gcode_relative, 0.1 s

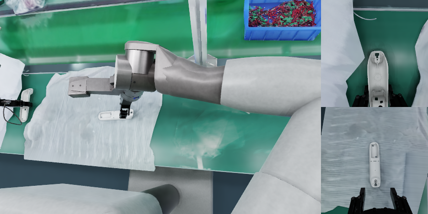R 316 55 120, 0 47 -88, 100 6 3, 50. L 343 543 17, 24 1 -97, 6 -100 0, 34. Camera 138 -206 697, 28 23 -93, 8 -97 -21

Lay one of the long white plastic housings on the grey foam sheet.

T1 G91 G1 X0.0 Y0.0 Z0.0 A0.0 B0.0 C0.0 S50.1
T2 G91 G1 X0.0 Y-13.3 Z19.8 A0.0 B-0.6 C0.0 S0.0
